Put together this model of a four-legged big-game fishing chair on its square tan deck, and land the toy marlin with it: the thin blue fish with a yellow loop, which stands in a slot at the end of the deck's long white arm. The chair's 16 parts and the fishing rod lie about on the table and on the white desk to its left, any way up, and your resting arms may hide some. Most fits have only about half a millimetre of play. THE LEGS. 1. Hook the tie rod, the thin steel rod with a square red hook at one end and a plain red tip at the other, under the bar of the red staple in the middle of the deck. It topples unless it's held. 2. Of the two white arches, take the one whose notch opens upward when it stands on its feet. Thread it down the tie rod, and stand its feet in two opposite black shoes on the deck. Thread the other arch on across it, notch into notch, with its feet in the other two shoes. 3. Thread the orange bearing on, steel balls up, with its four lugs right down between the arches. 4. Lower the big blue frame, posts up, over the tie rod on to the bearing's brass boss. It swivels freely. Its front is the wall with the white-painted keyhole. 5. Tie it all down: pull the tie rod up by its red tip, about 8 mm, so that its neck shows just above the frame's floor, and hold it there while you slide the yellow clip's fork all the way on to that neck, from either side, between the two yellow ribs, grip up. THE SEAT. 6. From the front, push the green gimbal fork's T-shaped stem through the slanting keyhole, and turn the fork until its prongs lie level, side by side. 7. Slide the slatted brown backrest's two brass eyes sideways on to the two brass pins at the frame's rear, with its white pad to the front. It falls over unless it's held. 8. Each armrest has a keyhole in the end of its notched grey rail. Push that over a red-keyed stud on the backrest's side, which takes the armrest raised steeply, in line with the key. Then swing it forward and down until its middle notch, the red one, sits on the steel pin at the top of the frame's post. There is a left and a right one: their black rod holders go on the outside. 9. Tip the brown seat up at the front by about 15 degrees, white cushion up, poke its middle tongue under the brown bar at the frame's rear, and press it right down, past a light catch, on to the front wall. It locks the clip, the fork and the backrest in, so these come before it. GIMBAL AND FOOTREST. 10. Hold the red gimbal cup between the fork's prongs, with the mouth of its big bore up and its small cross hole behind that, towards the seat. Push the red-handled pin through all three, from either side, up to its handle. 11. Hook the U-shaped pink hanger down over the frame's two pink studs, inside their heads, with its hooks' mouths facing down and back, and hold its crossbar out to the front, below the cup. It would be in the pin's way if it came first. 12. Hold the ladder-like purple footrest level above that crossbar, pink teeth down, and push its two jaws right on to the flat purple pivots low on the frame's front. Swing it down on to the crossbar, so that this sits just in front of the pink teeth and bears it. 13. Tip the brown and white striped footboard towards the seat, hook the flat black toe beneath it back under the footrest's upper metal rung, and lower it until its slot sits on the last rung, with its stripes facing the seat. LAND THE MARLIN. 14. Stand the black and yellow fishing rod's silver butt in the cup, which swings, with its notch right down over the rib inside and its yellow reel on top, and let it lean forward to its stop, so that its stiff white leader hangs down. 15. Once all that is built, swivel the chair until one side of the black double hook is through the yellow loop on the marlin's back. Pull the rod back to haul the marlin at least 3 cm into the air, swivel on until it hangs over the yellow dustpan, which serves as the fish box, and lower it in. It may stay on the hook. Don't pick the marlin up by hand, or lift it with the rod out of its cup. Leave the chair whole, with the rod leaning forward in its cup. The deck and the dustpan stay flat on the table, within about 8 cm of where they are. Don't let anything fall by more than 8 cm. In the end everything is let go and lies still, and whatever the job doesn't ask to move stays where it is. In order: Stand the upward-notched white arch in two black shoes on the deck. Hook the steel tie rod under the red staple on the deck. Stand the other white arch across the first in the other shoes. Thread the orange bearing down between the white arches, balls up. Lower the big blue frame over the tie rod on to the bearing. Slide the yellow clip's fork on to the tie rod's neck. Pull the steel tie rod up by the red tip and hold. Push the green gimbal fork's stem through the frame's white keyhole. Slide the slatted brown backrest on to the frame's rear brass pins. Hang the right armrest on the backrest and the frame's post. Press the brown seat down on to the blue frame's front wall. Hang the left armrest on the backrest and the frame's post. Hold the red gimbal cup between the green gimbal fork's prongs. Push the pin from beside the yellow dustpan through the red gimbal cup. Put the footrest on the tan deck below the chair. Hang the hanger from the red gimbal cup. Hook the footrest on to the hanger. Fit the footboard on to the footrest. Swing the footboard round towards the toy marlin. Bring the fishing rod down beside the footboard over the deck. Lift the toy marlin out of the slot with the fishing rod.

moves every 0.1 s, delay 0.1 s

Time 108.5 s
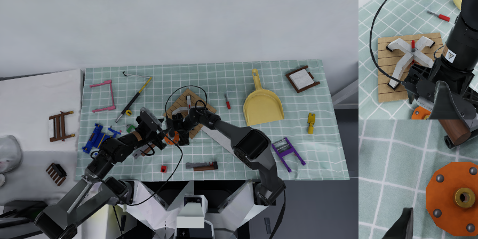C572 R477756312453587486477503597093 L476700309558564551566500425037

R488506499
R489504499
R489503499
R490503499
R489503499
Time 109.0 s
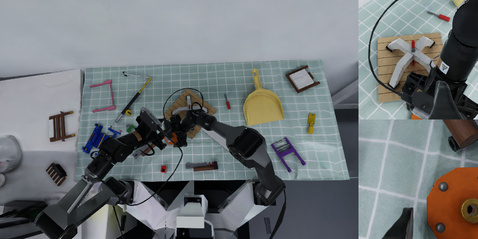C572 R475761311454588486477503597093 L476700309558564551566500425037

R490503498
R491501498501500502460
R492498499501500502460
R494497499501499501460
R495497498501499501460
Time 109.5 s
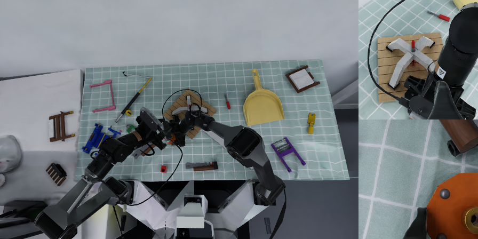C572 R473762311453587487477502597072 L476700309558564551566500425037

R495497498501499501460
R495497498501499501460
R496497498
R497498499
R498498500
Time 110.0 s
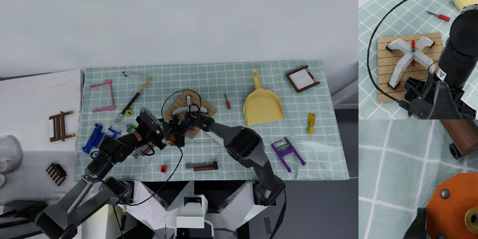C572 R473762311453587487476502597072 L476700309558564551566500425037

R499498501
R499498502
R499498502
R499498501
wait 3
R501488500
R502477500499499500490
R510462505
